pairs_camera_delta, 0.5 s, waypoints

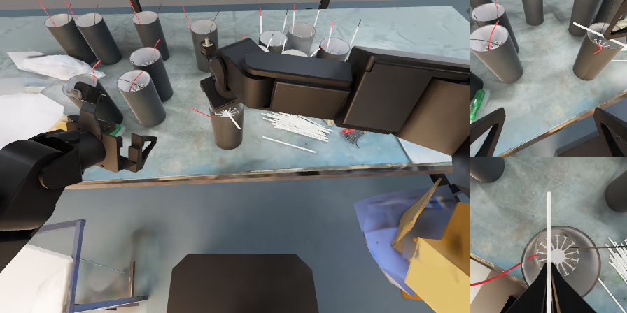R -31 -131 516, -20 17 96, 85 -45 26, 4. L -215 -46 432, 29 -35 89, 93 30 -19, 99. Base. Camera 547, -1 -50 -87

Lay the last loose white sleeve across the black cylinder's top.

R: position x=+1 y=+0 z=+3 rotation rx=+0.1 ry=+0.4 rz=+0.2 grip=+16 | L: rotation rx=+0.1 ry=+0.0 rz=+0.0 grip=+1 | base forward=+0 left=+0 turn_left=+0.0
